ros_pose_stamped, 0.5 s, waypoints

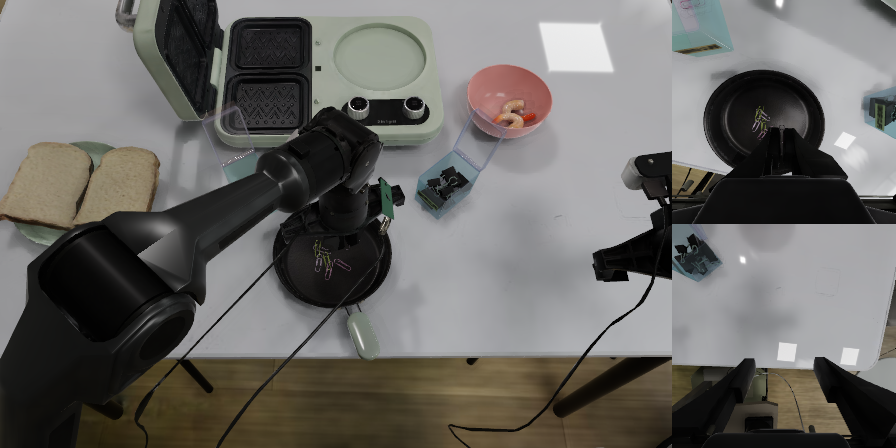R 251 -337 141, 22 -6 -97, 8 -99 8, 70. L 332 -3 49, 3 -2 -100, 35 -94 3, 2. Camera 17 10 680, 47 0 -88, -1 -100 0
right_pose: {position: {x: 0.2513, y: -0.3375, z: 0.1406}, orientation: {x: 0.992, y: 0.044, z: 0.109, w: 0.036}}
right_gripper: {position: 0.0703}
left_pose: {position: {x: 0.3318, y: -0.0028, z: 0.0487}, orientation: {x: 0.984, y: 0.176, z: 0.013, w: 0.015}}
left_gripper: {position: 0.0022}

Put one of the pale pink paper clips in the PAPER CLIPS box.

right_pose: {position: {x: 0.2515, y: -0.3376, z: 0.1406}, orientation: {x: 0.992, y: 0.044, z: 0.109, w: 0.036}}
left_pose: {position: {x: 0.3320, y: -0.0029, z: 0.0587}, orientation: {x: 0.984, y: 0.174, z: 0.017, w: 0.015}}
left_gripper: {position: 0.0002}
